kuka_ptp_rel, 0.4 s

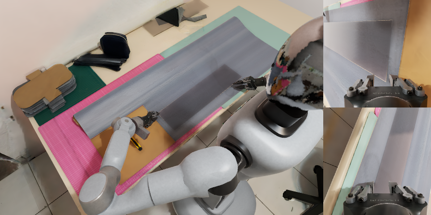R joints -44 -17 -63 114 -27 1 29, 275 -419 47, 70 33 -64, 57 28 77, 31. L joints 5 -28 67 -97 39 -33 6, 429 83 43, 11 -76 -64, -9 64 -77, 33. Camera -2 428 1053, 39 -34 -86, -65 -76 0

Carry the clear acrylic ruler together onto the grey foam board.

R: PTP_REL {A1 -5.12, A2 -7.91, A3 0.95, A4 2.72, A5 -0.64, A6 2.76, A7 6.00}
L: PTP_REL {A1 -4.63, A2 6.45, A3 0.29, A4 -3.08, A5 -2.11, A6 -4.98, A7 0.84}
L: GRIP(34.3)
